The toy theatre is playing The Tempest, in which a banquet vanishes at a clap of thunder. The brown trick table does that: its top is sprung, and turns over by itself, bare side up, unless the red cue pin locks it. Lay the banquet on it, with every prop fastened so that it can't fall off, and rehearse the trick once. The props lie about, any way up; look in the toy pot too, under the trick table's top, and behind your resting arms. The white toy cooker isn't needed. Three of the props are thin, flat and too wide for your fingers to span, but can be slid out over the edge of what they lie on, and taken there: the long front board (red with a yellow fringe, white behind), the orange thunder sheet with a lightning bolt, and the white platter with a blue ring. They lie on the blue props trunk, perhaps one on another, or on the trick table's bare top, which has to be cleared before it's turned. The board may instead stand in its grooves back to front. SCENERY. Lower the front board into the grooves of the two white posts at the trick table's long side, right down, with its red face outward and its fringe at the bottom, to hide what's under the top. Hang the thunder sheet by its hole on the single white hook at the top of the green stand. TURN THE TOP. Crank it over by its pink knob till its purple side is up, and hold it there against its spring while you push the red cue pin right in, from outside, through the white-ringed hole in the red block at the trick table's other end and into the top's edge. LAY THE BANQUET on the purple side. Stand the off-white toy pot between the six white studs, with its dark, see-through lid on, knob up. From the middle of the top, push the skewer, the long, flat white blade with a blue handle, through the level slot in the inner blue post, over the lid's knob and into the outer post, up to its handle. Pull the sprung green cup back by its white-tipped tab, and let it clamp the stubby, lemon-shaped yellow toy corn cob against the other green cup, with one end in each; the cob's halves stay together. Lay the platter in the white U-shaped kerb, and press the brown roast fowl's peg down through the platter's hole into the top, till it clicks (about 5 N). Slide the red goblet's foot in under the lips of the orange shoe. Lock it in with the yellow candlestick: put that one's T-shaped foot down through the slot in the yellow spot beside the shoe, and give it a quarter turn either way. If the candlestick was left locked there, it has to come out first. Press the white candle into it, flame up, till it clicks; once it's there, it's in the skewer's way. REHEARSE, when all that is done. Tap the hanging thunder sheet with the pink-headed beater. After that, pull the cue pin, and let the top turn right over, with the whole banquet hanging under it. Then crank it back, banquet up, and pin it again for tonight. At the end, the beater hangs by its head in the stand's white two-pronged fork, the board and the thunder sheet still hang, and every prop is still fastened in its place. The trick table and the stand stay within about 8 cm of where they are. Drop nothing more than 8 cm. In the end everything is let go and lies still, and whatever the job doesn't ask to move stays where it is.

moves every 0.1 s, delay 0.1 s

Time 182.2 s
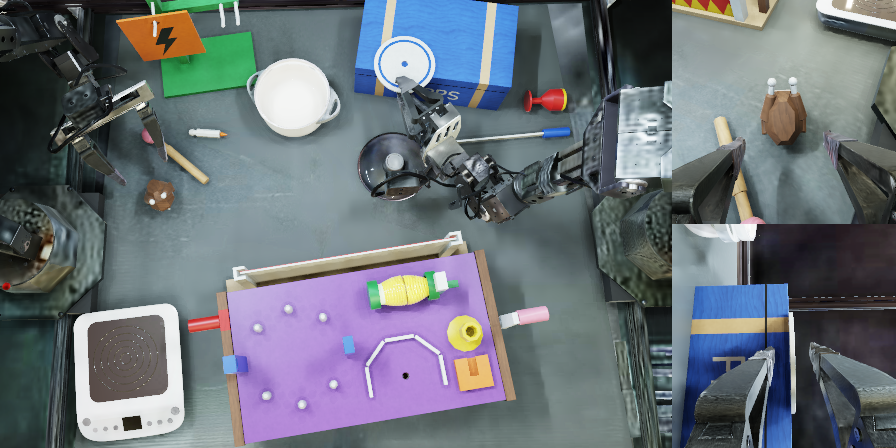C578 R524713348441503581497400502027 L428724315542555428413501450063

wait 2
R501501500500500499473
R501500500500500500473
R501500500500500500487
hold
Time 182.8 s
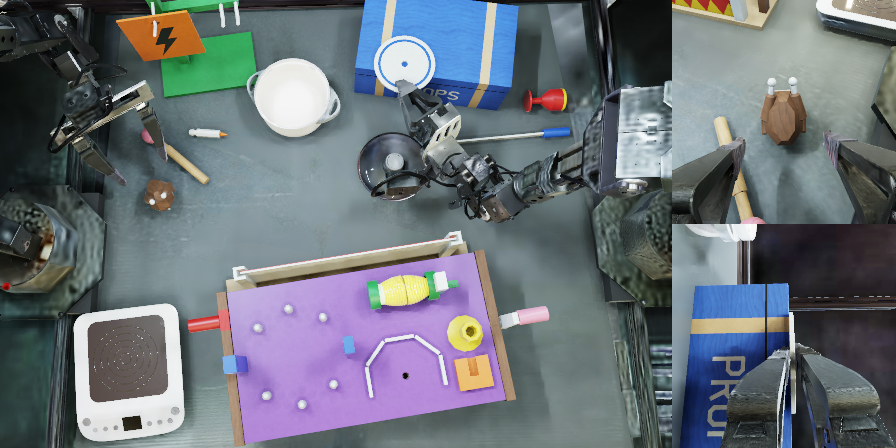C578 R524713348441503581497400502003 L428724315542555428413501450063

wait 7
R499486499
R499472499
R490465492496496505498
R482467485493493508498
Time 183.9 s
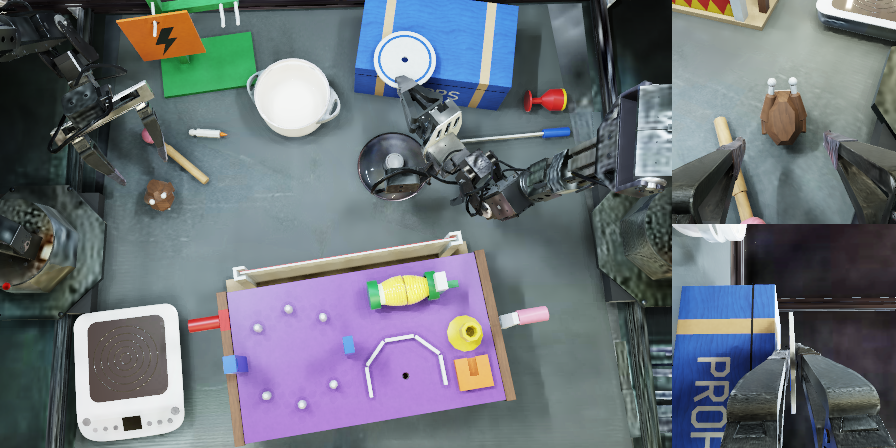C578 R524708348441504580497400503003 L428724315542555428413501450063

R475472478491489510498
R469474472490487512498
R475479478493490510498
R474477478493490510498
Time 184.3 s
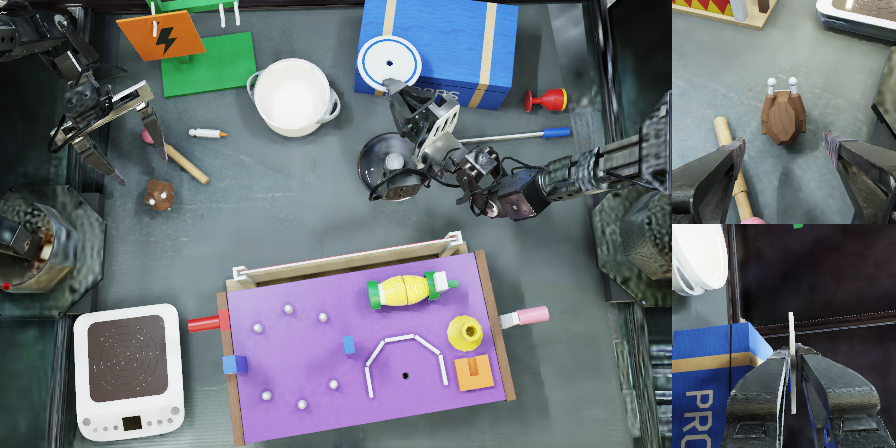C578 R517701342432506573506401514003 L428724315542555428413501450063

R471476476491489511498
R474477478492490510498
R474475475492489510498
R472473472492488510498
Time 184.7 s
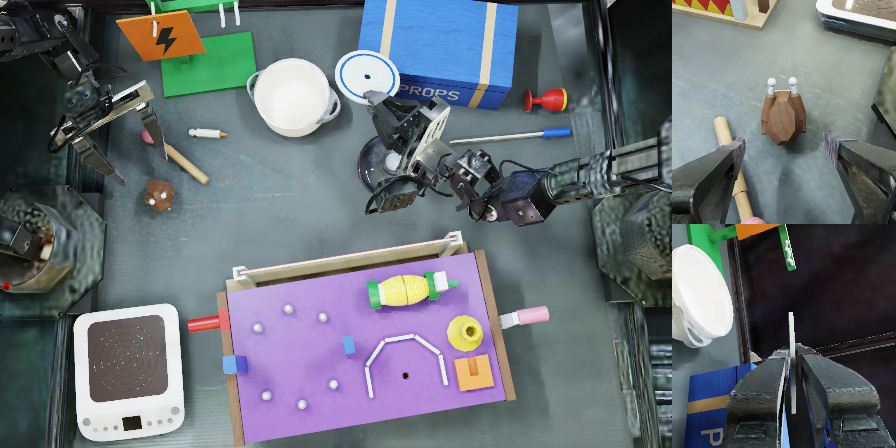C578 R510696335424507565513404525003 L428724315542555428413501450063

R474473473493489509498
R474473471492489509498
R474471469491488509498
R476473471492489508498
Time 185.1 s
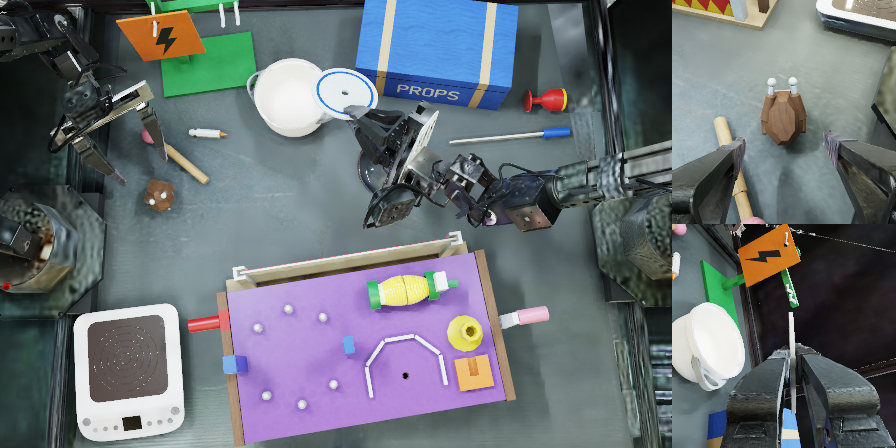C578 R503691327417507555517409537003 L428724315542555428413501450063

R477471469492489508498
R476470467491488508498
R478470468492488508498
R479470466492488507498
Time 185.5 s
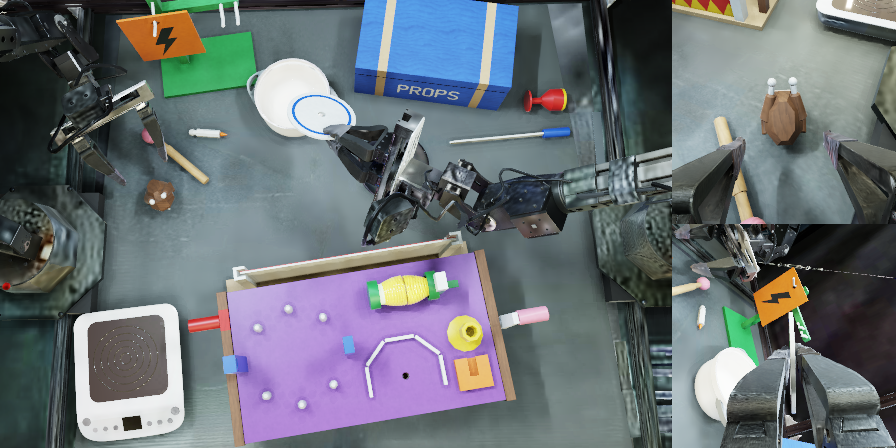C578 R496684316409507541517415551003 L428724315542555428413501450063

R479468464491488507498
R479468464491488507498
R481469462491487506498
R482468461491487505498
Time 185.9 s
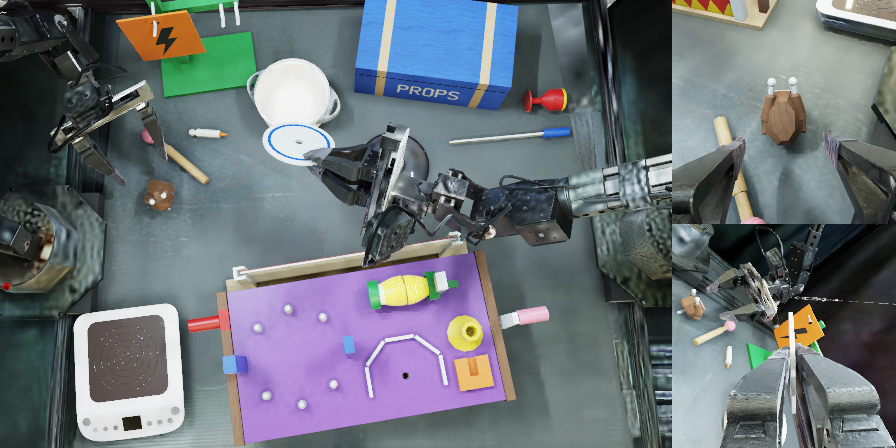C578 R491679306405507530514422561003 L428724315542555428413501450063

R483467460492487505498
R484468459492488504498
R485469458491488503498
R487469456491487503498
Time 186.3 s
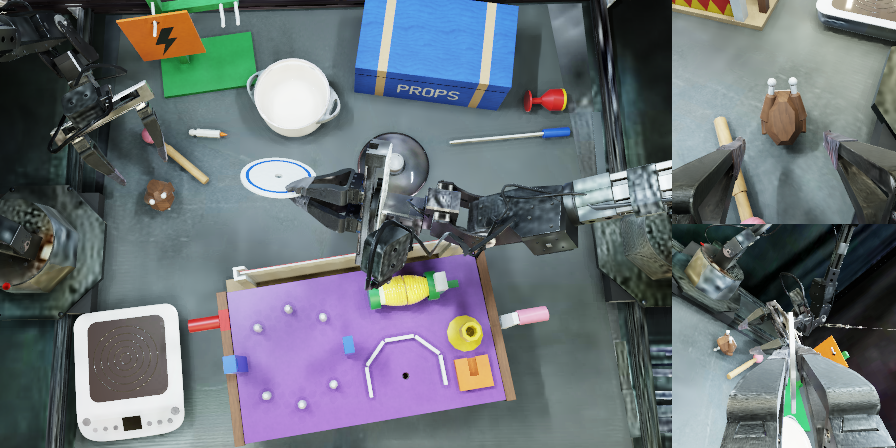C578 R486673294402508516506429570003 L428724315542555428413501450063

R489469457491487502498
R490469456492487501498
R491469456492487501498
R493470454492488500498
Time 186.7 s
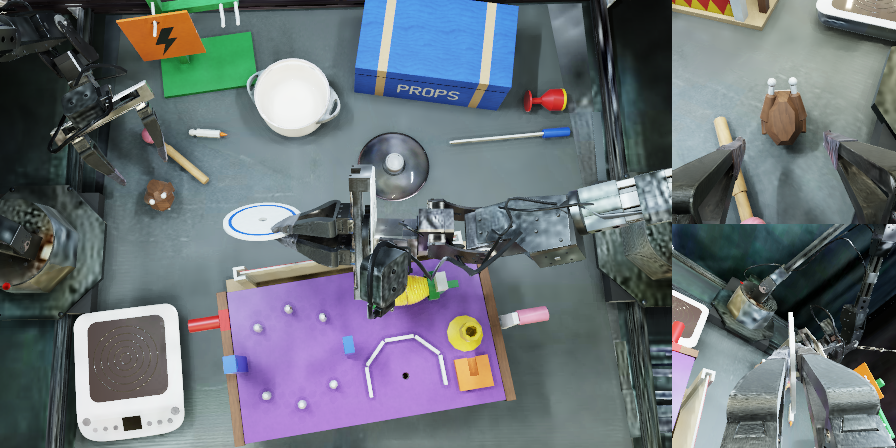C578 R483668280401511501494438578003 L428724315542555428413501450063

R495472454491488498498
R496472453491488498498
R499474454492488496498
R501476453493489495498
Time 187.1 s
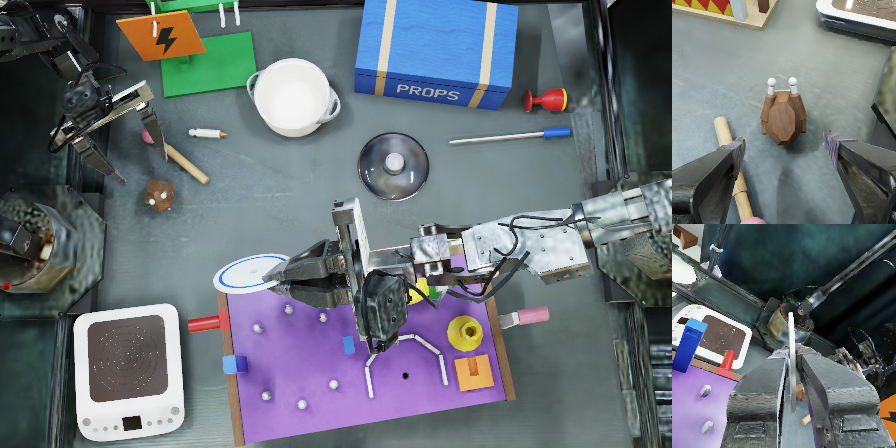C578 R481664264403517484477448583003 L428724315542555428413501450063

R503478456493490495498
R506480454493490493498
R508483455493491491498
R508485459495493492498
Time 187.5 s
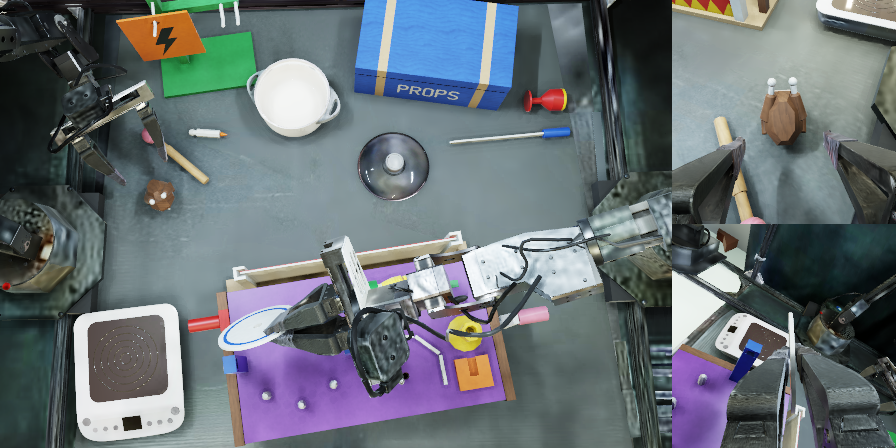C578 R483663250408528473463458583003 L428724315542555428413501450063

R510489462495494490498
R508490474497497493498
R511495472499497491498
R508495476501497493498
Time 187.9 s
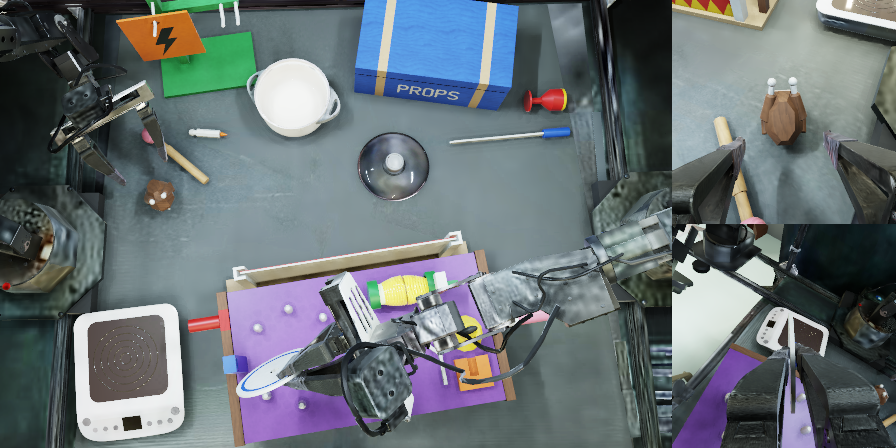C578 R487663242413538468455468584003 L428724315542555428413501450063

R514500472500499489498
R519507471500501485498
R514505477500500490498
R516507482502502489498
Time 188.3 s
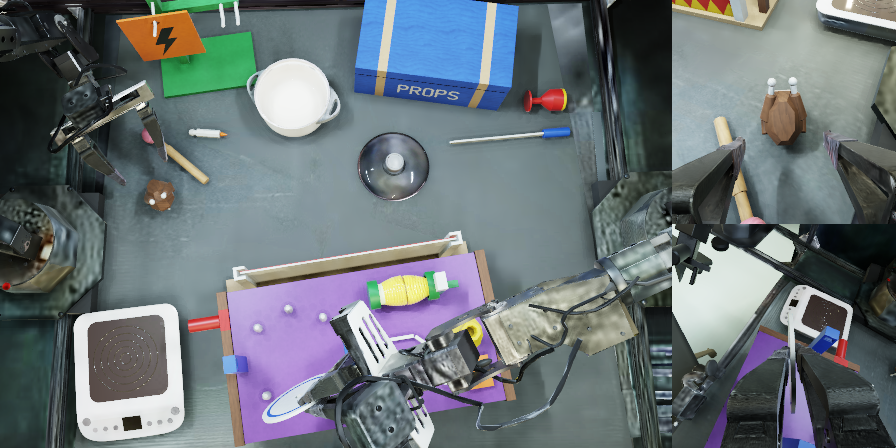C578 R494667233421552468450476584003 L428724315542555428413501450063

R520512486502505486498
R526516489504508484498
R529516490506509484498
R530513496507511486498
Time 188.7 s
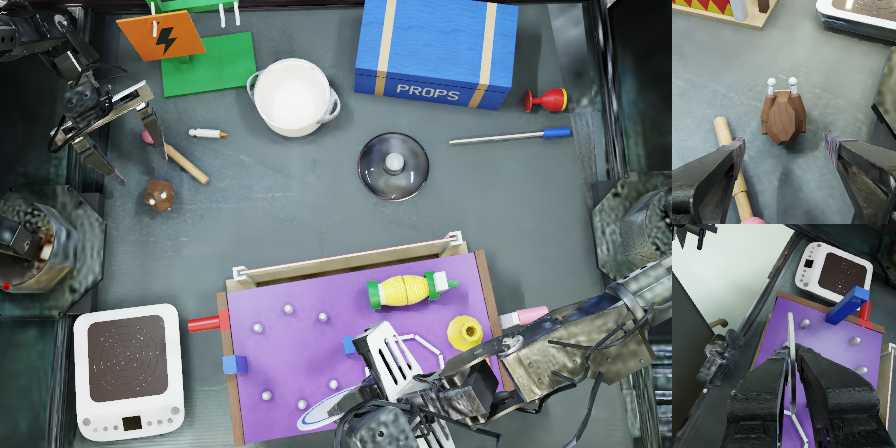C578 R501673232429566477455482588003 L428724315542555428413501450063

R529512501508513488498
R518504501506508493498
R516501503506508495498
R516500505506509496498
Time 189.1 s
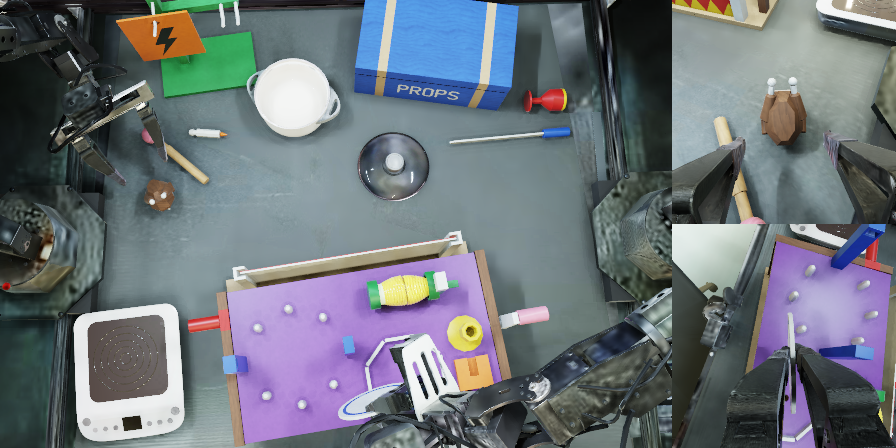C578 R510679233437577493466481592003 L428724315542555428413501450063

R516500506506509497498
R511498500504505498498
R510498501504504499498
R508497503504505499498
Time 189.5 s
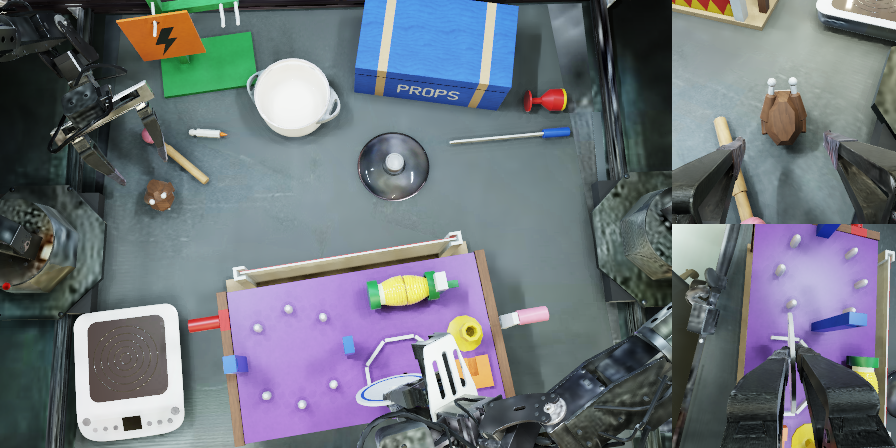C578 R515680236441580504475477594003 L428724315542555428413501450063

R509497502503504499498
R509497501503503499498
R508496502503503500498
R508496502503503500498
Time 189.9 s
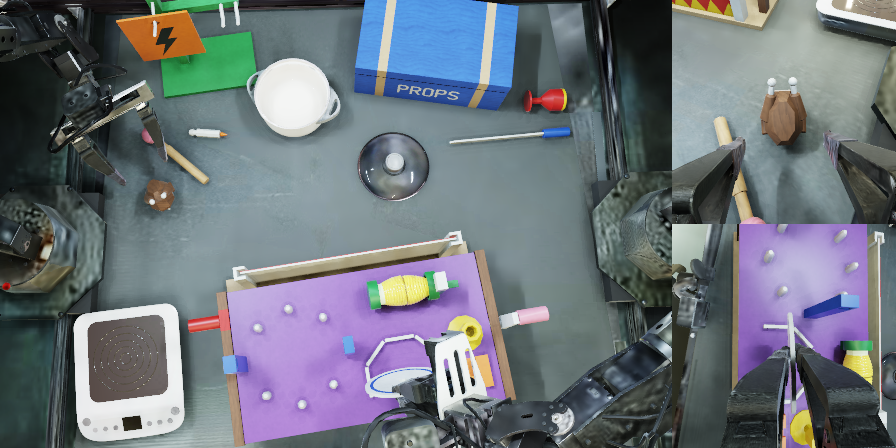C578 R518681238443581511481474595003 L428724315542555428413501450063

R508496501503503500498
R506497501503503500498
R504495500
R502496498
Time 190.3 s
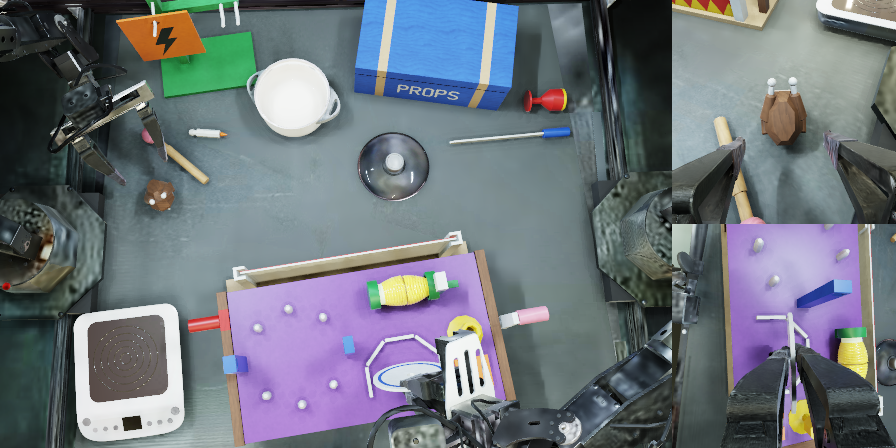C578 R520681240444581516485472595003 L428724315542555428413501450063

R501495498
R501495497
R501496497
R501496497
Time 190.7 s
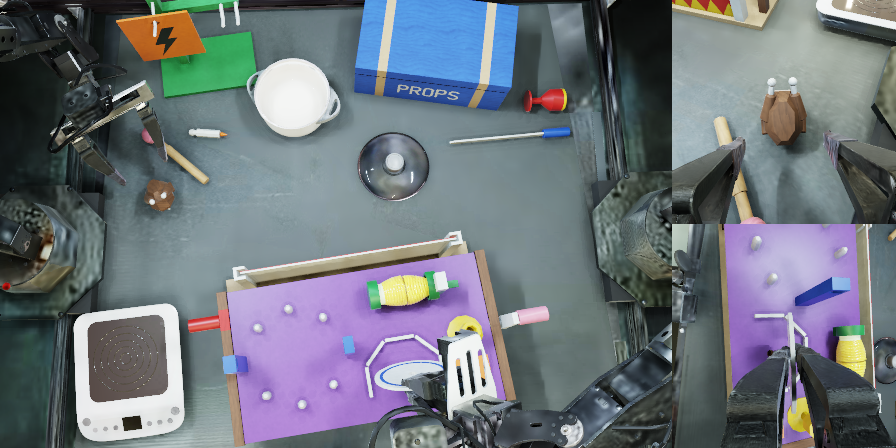C578 R521681240444581516485471594003 L428724315542555428413501450063

R499496498
R499496499
R499496499
R498497500
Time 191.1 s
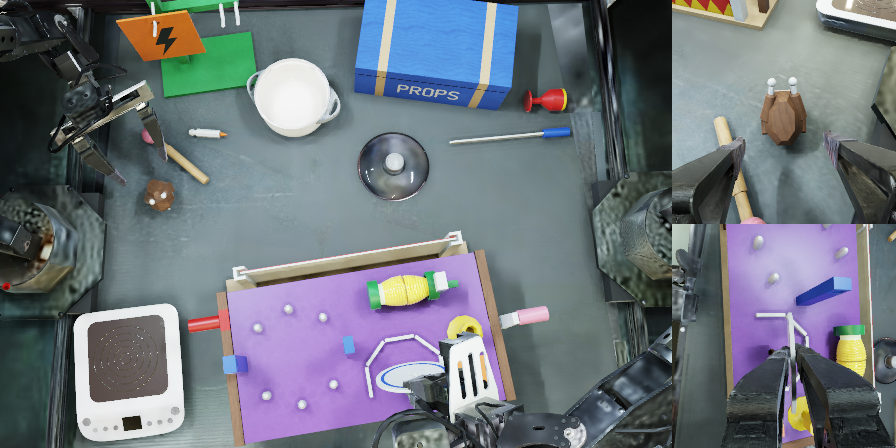C578 R521681239444581517485470594003 L428724315542555428413501450063

R499498499
hold
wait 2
R499507499
R499514497
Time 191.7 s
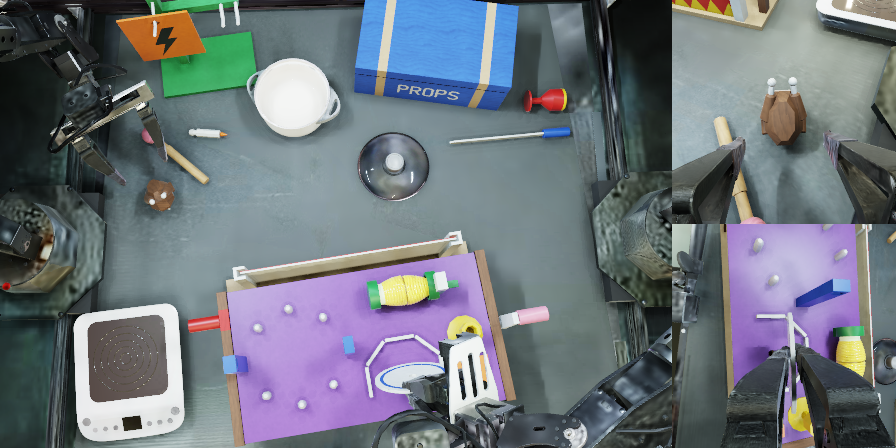C578 R520680239443581516485471594003 L428724315542555428413501450063

R499519497
R500524498
R501524499
R502522500
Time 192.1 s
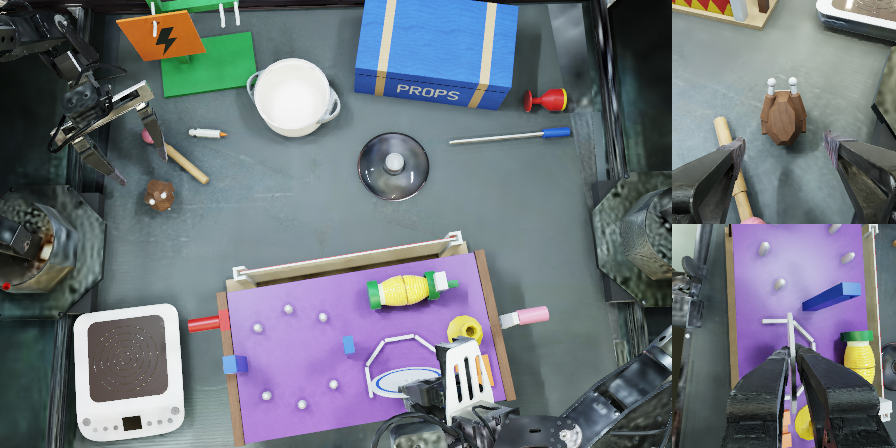C578 R519683238442580515485472595003 L428724315542555428413501450063

R502517501
R503513501
R502512501
R502512502
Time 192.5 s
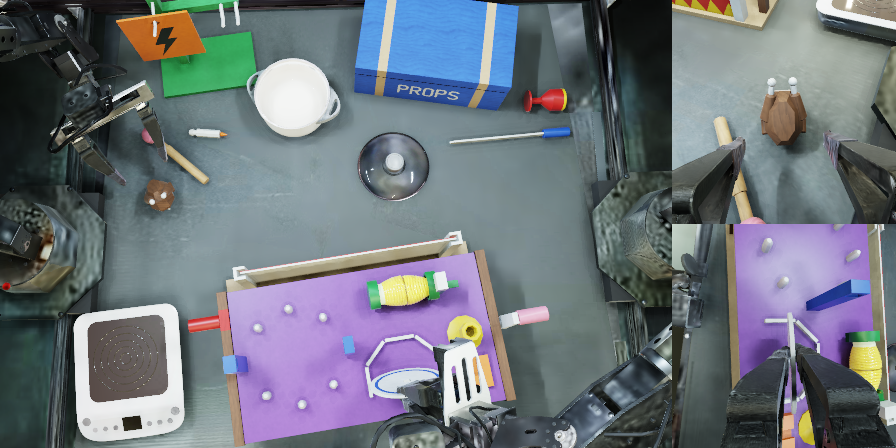C578 R519685237442580515485472595003 L428724315542555428413501450063

R502511502501500498517
R503511502501500498517
R502507502501500498512
R501505501
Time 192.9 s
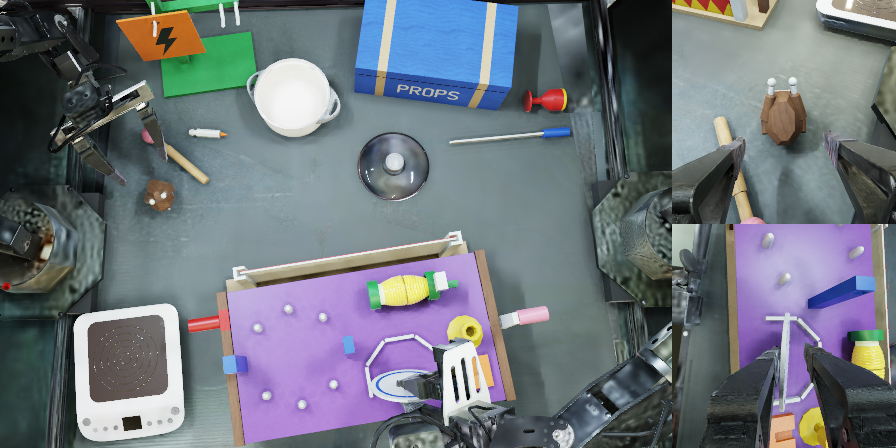C578 R520687238442580515484471594018 L428724315542555428413501450063

R501504502
R500501500
hold
R505496498
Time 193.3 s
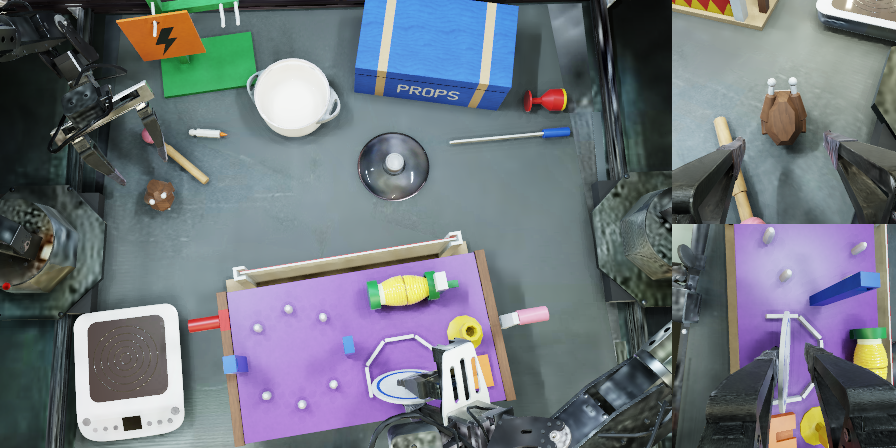C578 R520688238443581516484471594018 L428724315542555428413501450063

R508490495499500500500
R508494491497500500522
R506497487496499501522
R503502487495500502531
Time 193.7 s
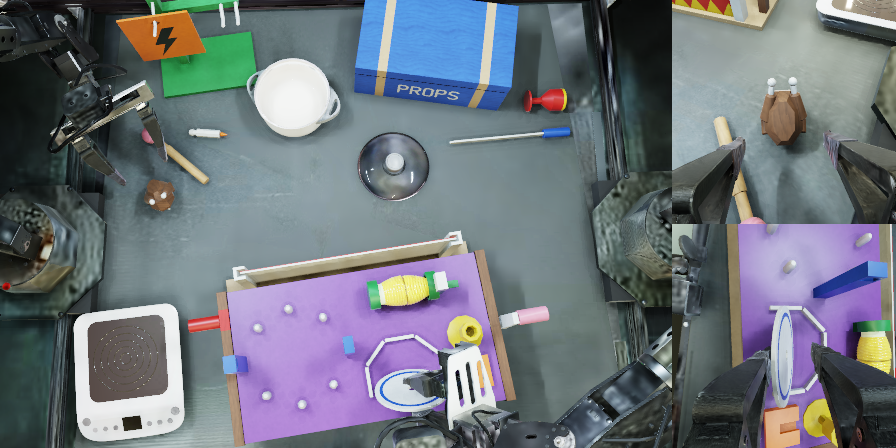C578 R522688236445582516484471594034 L428724315542555428413501450063

R502509488496500501520
R502513489496500501513
R502517489497500500505
R501519490
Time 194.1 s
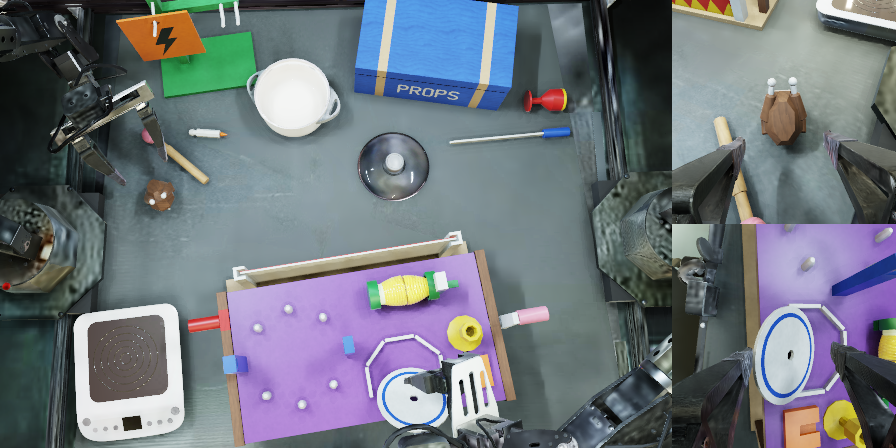C578 R523692232444582512485476596061 L428724315542555428413501450063

R501520491498499500500
R501512494
R500511496
R500510496498500501500
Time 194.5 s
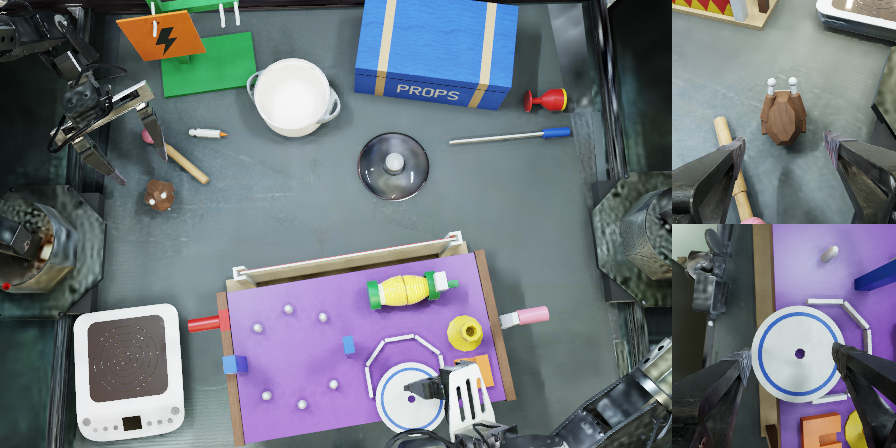C578 R523697230444583510484478596062 L428724315542555428413501450063

R500512495
R501508496
R500506497
R500507498
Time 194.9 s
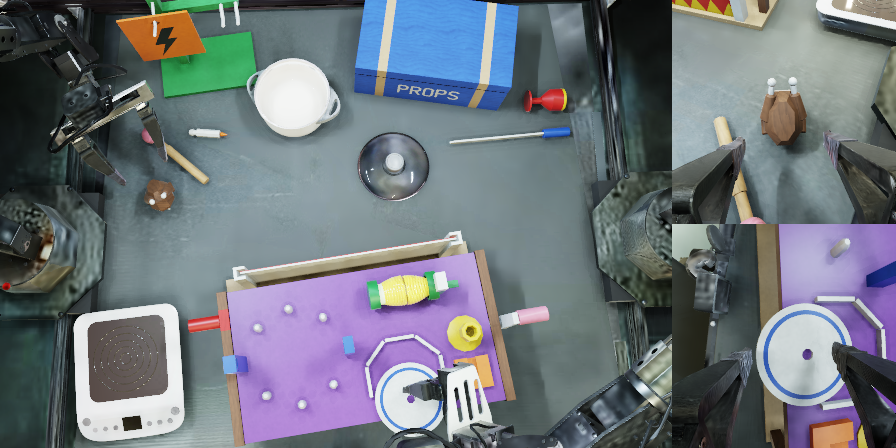C578 R523701229444582509485479597062 L428724315542555428413501450063

R500508498499500500500
R501509498
R501509498
R500505499
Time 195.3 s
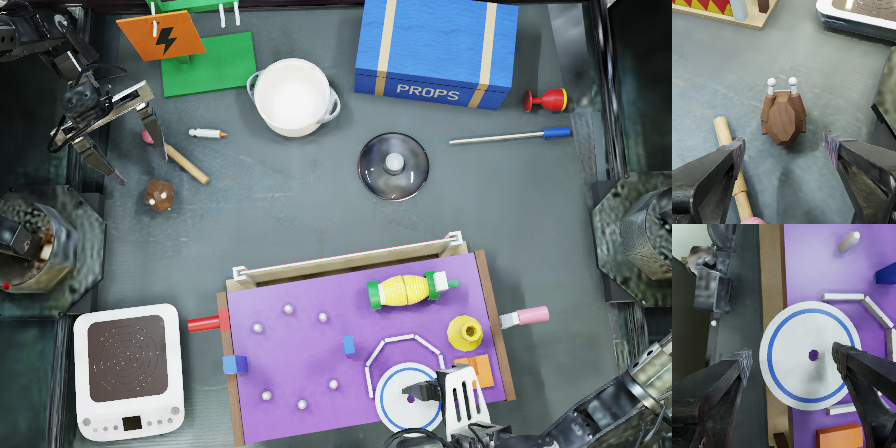C578 R524703229444583508485480597062 L428724315542555428413501450063

R501502498
hold
hold
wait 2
R500496497
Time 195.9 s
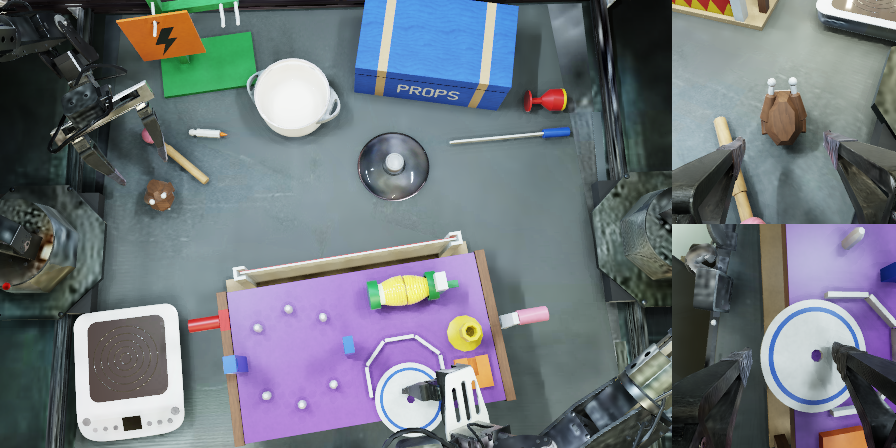C578 R524704229444583508485480597062 L428724315542555428413501450063

R500493494
R500492500
R497494506
R496493511
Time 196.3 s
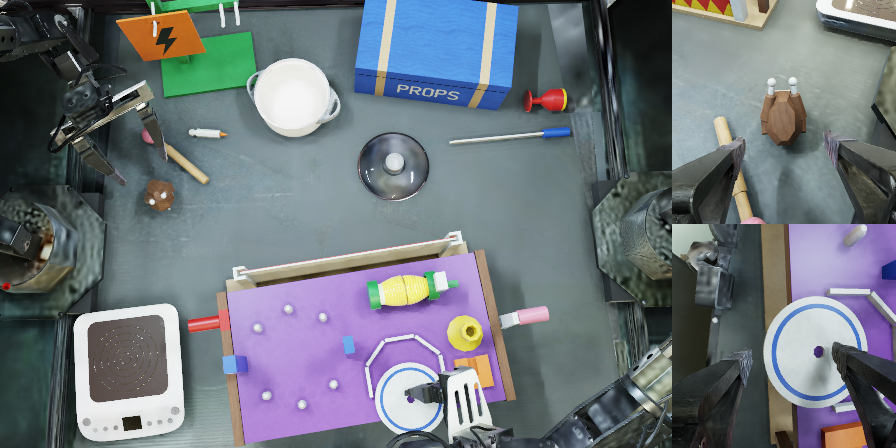C578 R524704228445583509484479597062 L428724315542555428413501450063

R496493516
R496492514
R497492512
R497491511
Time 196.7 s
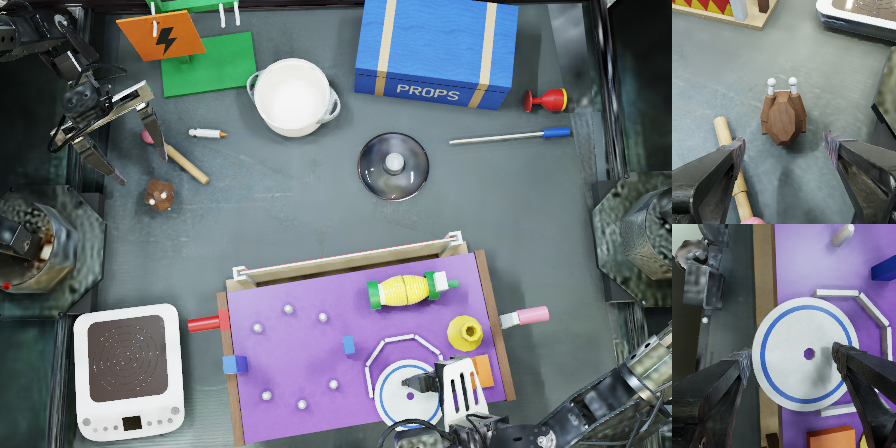C578 R524705232445583509484479596062 L428724315542555428413501450063

R497490511
R497491512
R497490511
R497491511
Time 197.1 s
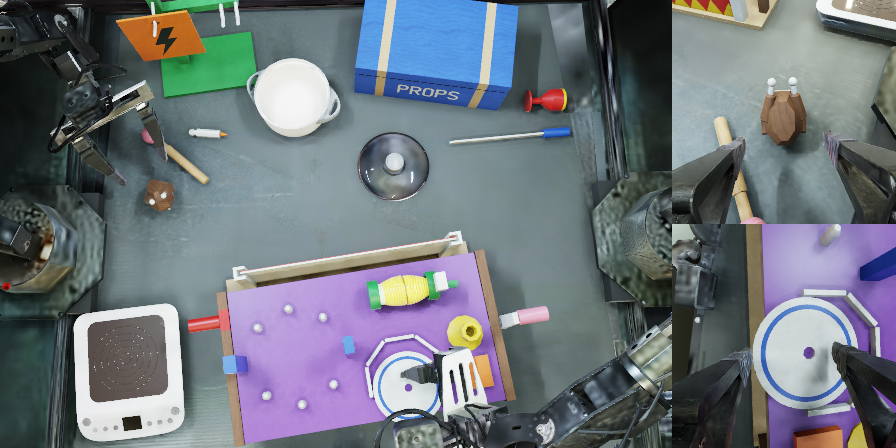C578 R523704234445583509484479596062 L428724315542555428413501450063

R497492511
R497492508
R498492506
R498492504
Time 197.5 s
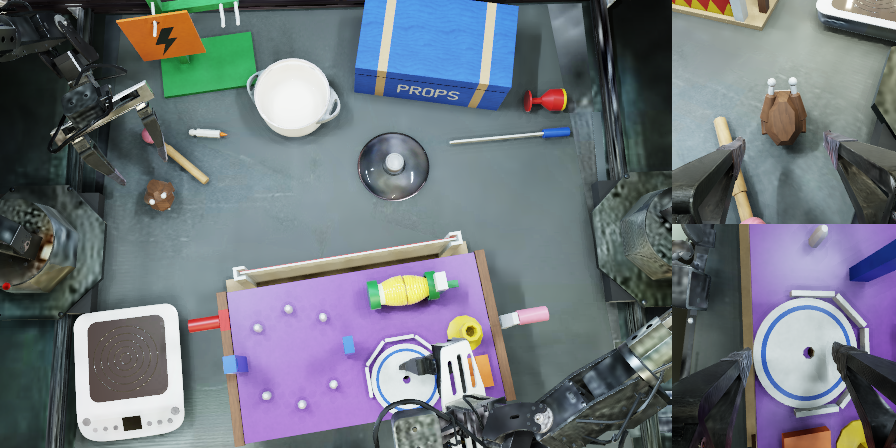C578 R523703236445583508484479596062 L428724315542555428413501450063

R498492504
R498493504
R498493504
R498495504
R498497504
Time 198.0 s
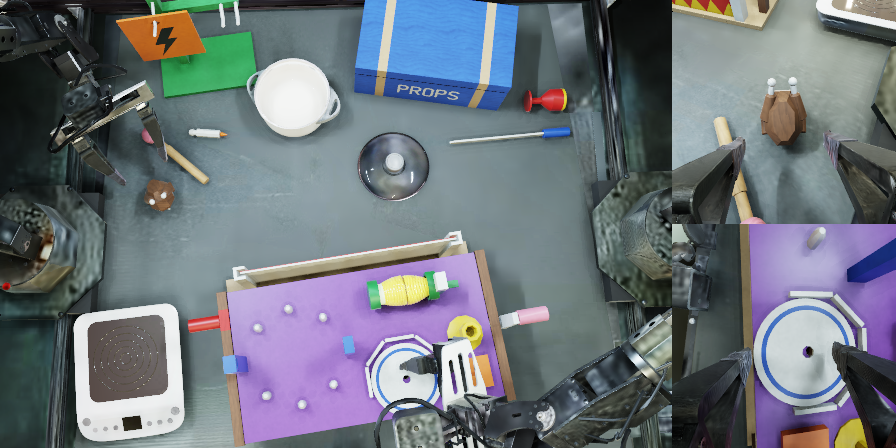C578 R523702237445583508484480597063 L428724315542555428413501450063

R499498501
hold
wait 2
R501492499
R501482498
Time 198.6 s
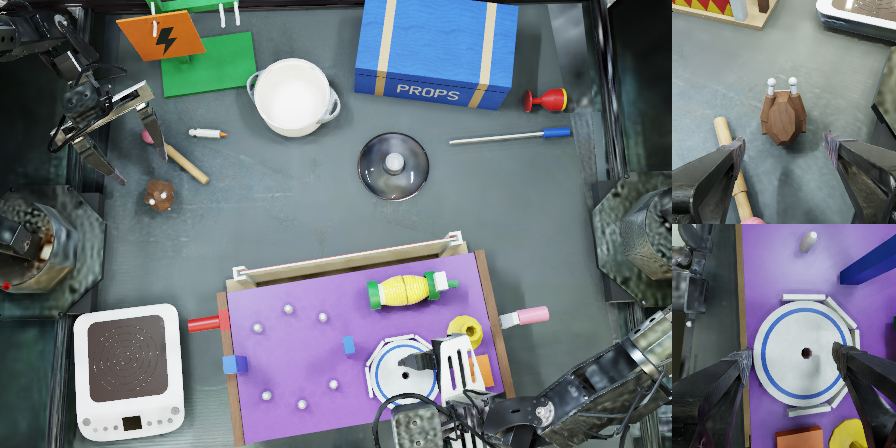C578 R522702237444583508484480597063 L428724315542555428413501450063

R499475497
R499472494
R499480494
R499489495
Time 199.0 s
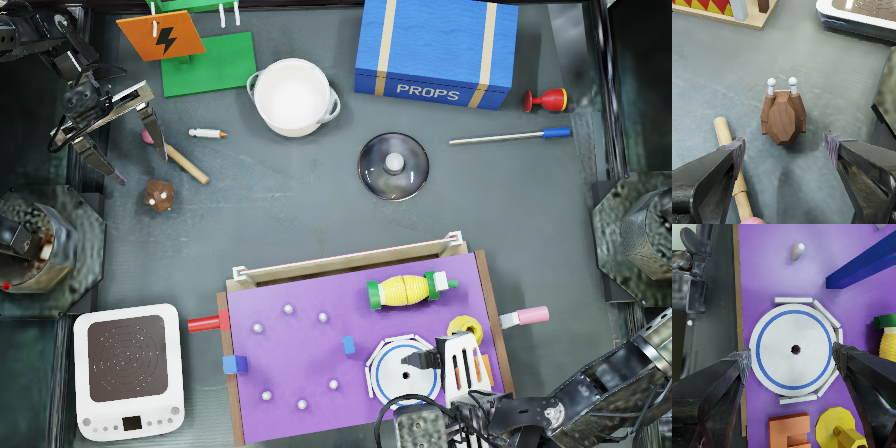C578 R523695238445583509485479597063 L428724315542555428413501450063

R499495495
R498496495
R499496494
R499497496
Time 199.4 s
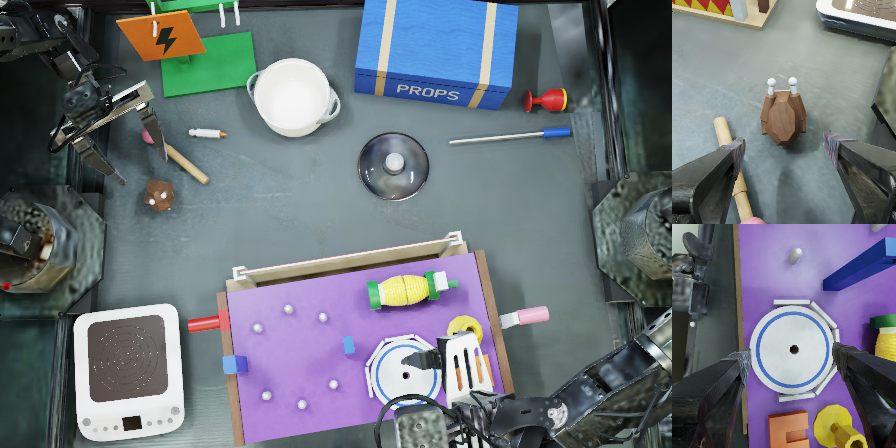C578 R523694238445583509485479597063 L428724315542555428413501450063

R500499496
R499500498
hold
hold
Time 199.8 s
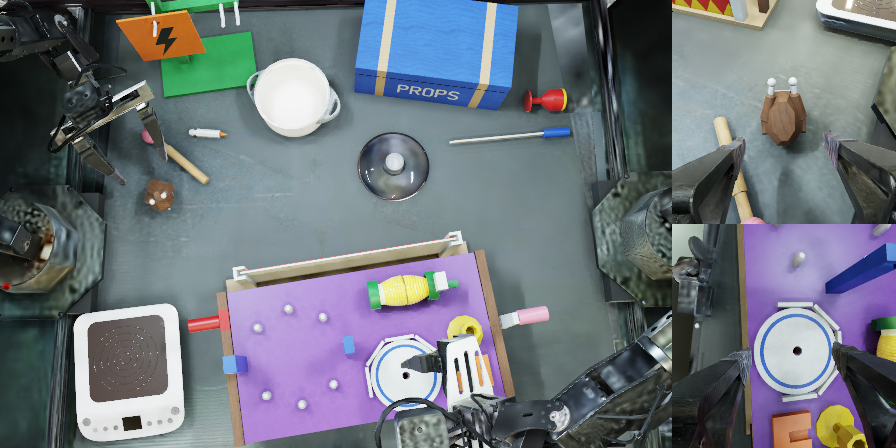C578 R522693237444583508485480597063 L428724315542555428413501450063

hold
L503505493
L507508486499501499500
L508509485
L507508487
L506507489
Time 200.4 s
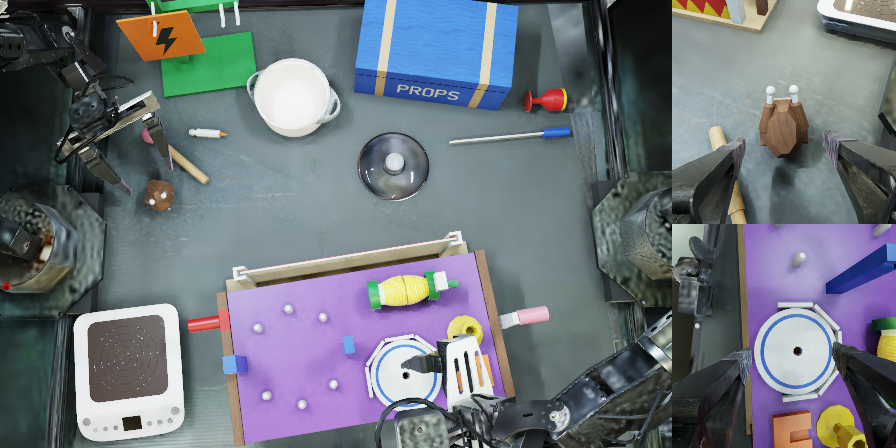C578 R522693237444583508485480597063 L430726311542554427413501451063

L505506490
L504505492
L503504494
L503504494
